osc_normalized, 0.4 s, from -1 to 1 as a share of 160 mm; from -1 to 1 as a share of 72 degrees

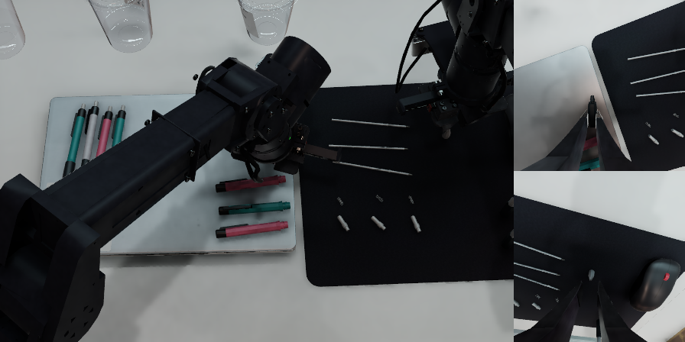R 457 -235 40, -1 -1 -100, 25 -97 1, 22. L 422 -4 36, 30 -9 -95, -30 -95 -1, 12. Camera -3 4 849, 44 1 -90, -1 -100 -2

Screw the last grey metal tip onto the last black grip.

[0.015, 0.001, -0.128, 0.001, -0.002, -0.001, 0.49, -0.121, 0.042, 0.233, -0.151, -0.101, -0.097, 1.00]
